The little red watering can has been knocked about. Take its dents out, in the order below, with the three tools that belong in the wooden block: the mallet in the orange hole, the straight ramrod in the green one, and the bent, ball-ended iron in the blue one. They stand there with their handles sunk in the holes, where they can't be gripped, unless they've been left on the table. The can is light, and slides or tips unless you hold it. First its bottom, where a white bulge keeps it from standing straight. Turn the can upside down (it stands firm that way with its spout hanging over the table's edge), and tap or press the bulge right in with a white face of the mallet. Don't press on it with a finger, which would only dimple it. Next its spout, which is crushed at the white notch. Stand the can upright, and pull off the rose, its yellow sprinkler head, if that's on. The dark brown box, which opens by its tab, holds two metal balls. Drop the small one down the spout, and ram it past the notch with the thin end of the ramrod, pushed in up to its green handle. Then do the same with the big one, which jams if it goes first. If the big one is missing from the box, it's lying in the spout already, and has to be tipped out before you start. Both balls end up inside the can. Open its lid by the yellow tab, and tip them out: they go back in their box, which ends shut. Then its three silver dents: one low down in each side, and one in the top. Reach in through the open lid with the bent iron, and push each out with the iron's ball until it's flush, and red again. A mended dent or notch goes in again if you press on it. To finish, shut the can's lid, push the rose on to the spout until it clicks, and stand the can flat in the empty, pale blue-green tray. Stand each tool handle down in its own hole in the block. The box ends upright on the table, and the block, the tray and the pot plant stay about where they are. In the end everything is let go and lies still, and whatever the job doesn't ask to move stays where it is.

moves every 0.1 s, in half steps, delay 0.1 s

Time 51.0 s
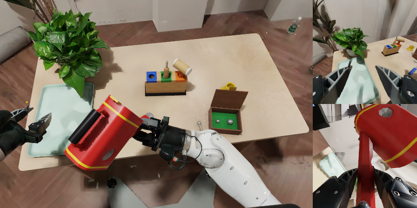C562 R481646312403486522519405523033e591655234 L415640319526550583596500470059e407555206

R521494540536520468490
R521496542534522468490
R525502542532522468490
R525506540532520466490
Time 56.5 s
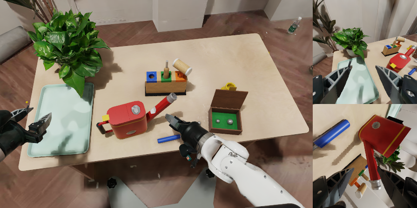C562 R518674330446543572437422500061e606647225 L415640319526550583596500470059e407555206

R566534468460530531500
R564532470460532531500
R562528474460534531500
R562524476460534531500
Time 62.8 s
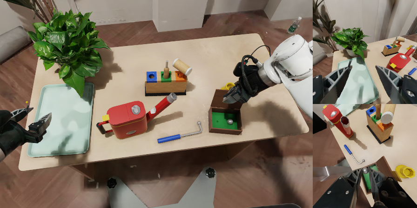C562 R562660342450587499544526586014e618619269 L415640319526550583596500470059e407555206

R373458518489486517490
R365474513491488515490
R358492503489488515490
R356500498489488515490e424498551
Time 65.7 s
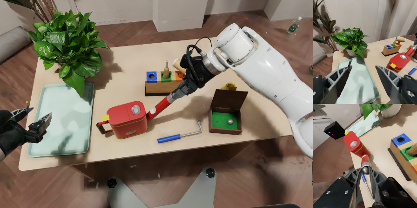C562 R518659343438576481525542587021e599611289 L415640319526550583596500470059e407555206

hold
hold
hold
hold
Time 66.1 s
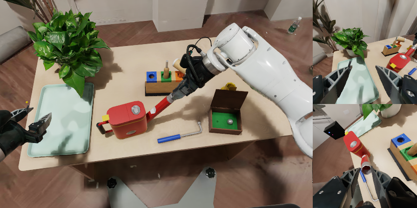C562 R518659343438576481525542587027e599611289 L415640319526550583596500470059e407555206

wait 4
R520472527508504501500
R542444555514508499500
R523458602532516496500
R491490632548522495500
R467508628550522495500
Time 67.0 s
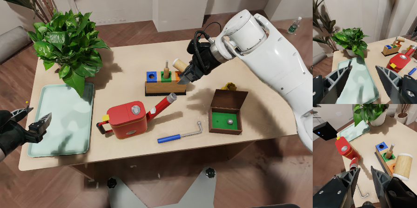C562 R522652359439579501534525591027e599608290 L415640319526550583596500470059e407555206

R468514624548522495500
R477510569526512498500
R487506511
hold
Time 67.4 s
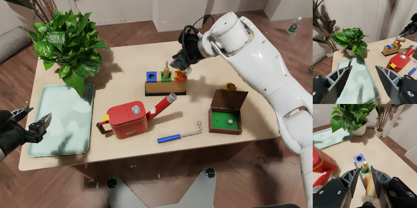C562 R518654378443577528544500590027e592612292 L415640319526550583596500470059e407555206

Re504492502
Re504492502
R506498502
hold
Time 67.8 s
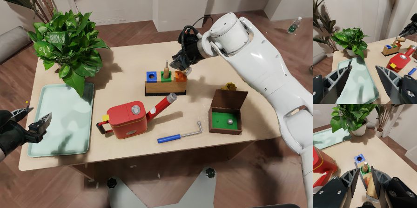C562 R518654378443577528545500590027e592612292 L415640319526550583596500470059e407555206

hold
hold
hold
hold
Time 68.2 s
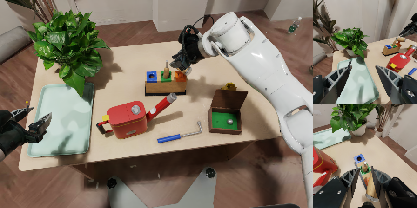C562 R518654378443577528545500589027e592612292 L415640319526550583596500470059e407555206

hold
R488514505500500502505
R479526509500500502505
R478532505
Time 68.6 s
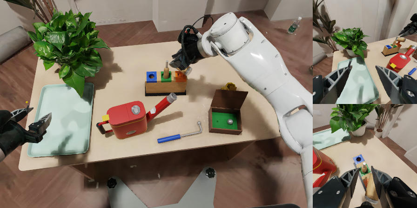C562 R517655379443577529545500589030e591612292 L415640319526550583596500470059e407555206

R486522501
R490518501
R490518503
R488518501
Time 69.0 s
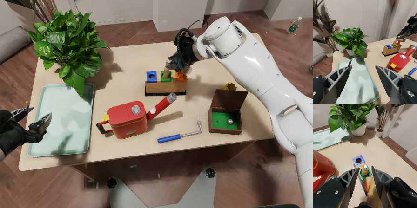C562 R514659380442576529545500589032e588613293 L415640319526550583596500470059e407555206

R490516501
R490516501
R490518501
R490516501
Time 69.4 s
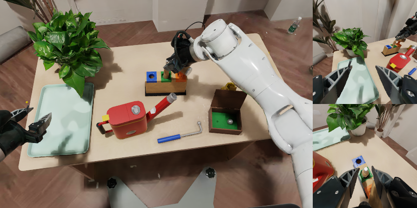C562 R512661381442576529545500589032e586614293 L415640319526550583596500470059e407555206

R494512502
R498506500
hold
hold
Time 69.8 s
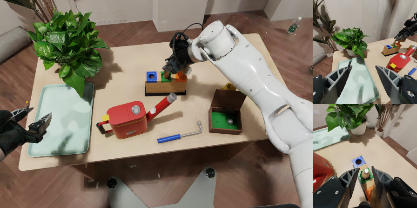C562 R511662381442576529545500589032e585614294 L415640319526550583596500470059e407556206

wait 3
R500502498498500500469 L525508514508514503494
R498502500500500500469 L552516528514528505494
R500502500500500500482 L562518532518532503500
R500500500500500500493 L560512534520530505500
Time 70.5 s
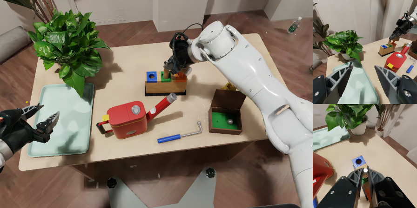C562 R511663381442577528545500589009e585614294 L422641323536545582591505458054e404561209

R500500500500500500493 L558512534520528505500
R500500500500500500493 L560508534522528503500
R500458500 L560504534524528504500
R500416500 L560502534524528504500
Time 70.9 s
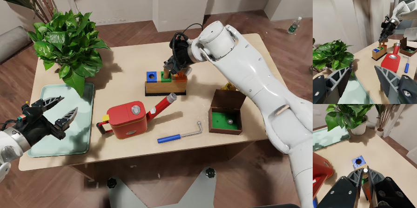C562 R511662381443577528545501589009e585613294 L435644329552534579579516441054e399574214

R498388504 L558498534524526504500
R498386504 L558494536526526502500
R492388499510494505492 L558488536528526502500
R486390495516488507492 L556486538528524502500
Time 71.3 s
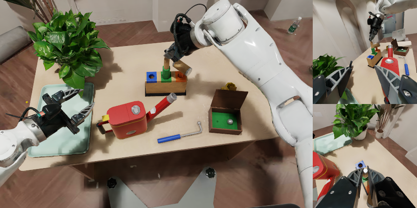C562 R511643380442577528544500590009e587607296 L448644336566522571565530430054e398589221

R472406474527476512492 L556482538530522502500
R461418457541466517492 L558480536530522500500
R462436433545466517492 L558478536530522500500
R467446418545470515492 L558476538532520498500
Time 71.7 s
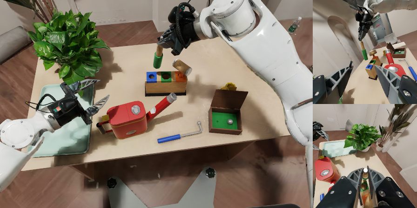C562 R503624374430564532527482595009e594606293 L461641342578509562552546428054e400604229

R467454398547470515492 L558472536532518498500
R469460388547472515492 L558470536530518498500
R474470378545478513492 L556466536532518496500e546564557
R478474374543482511492 L556464536532518496500e554564560
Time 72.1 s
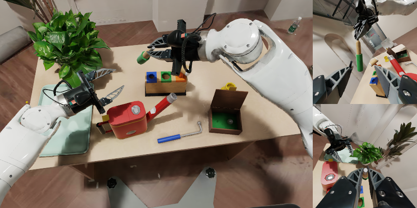C562 R496614354417543535512451587009e605613284 L473636349587495550542562433054e406617240

R489490421524488506492 L528478524518508497500
R500502474504496502492 L503488512506500498500
L496498504
hold
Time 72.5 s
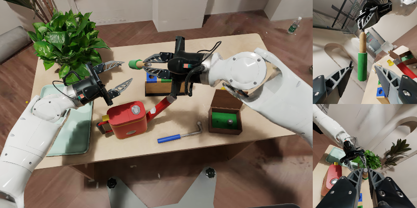C562 R494612341413535535508440580009e611617278 L479632352589489544539568438054e413624247

hold
R500496500
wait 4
L515494511502502500500
L527490520504504500500
L529490518504504498500
L515498511
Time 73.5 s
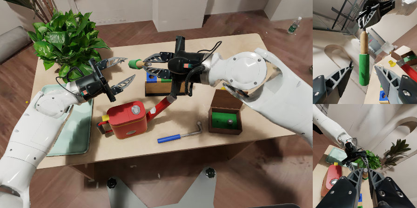C562 R494611341413534535509440580009e611617277 L482630355590487542538570439054e415625249

L516500507
L518500507e516516505
L518500507e518518505
L514498505
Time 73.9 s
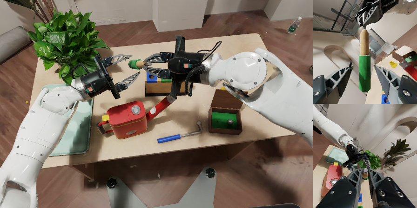C562 R494611341413534535509440580009e611617277 L486629357590487542538570440054e417627252

L512500505
L514502505
L514500505
L510500505
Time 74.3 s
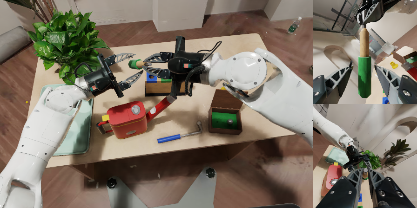C562 R494611341413534535509440580009e611617277 L488629358590487542538570440054e419628252

L504502502e508510503
Le508508501
hold
L500506500
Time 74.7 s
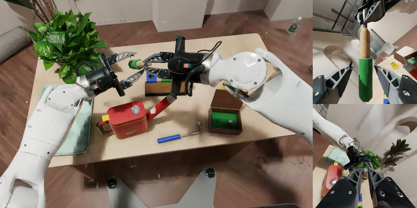C562 R494611341413534535509440580009e611617277 L489629359590486542538570440054e420629253

L500506498
L500506498
hold
hold
